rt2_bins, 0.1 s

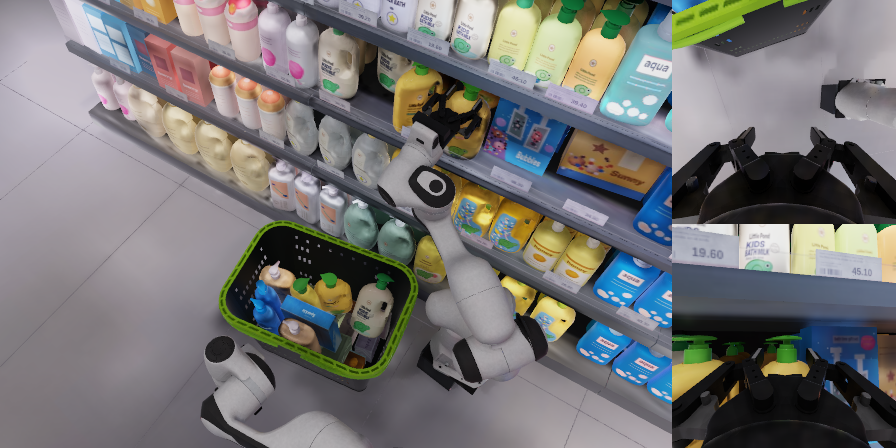R 270 -521 981, 1 -96 28, -100 -1 -1, 66. L 322 304 444, -5 2 -100, -100 3 5, 85. Camera -166 485 1991, 36 -42 -83, -76 -65 0

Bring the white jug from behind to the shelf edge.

0 131 138 128 128 128 128 57 128 128 128 128 128 128 0
